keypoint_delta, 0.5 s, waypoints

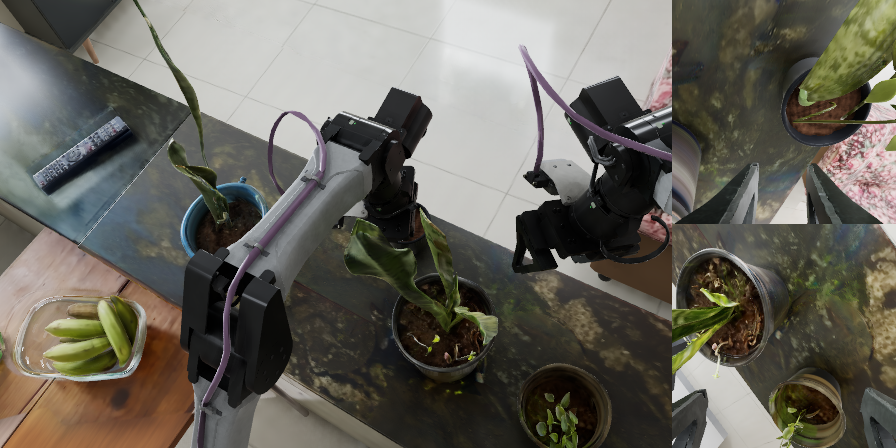R 130 732 356, -41 91 -2, 87 40 28, 80. L -54 818 470, 8 99 13, 15 -15 98, 25. Camera 947, -15 85 50, 98 17 0

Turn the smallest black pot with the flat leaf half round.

R500500500495496498502501500 L503526501488502494491499502
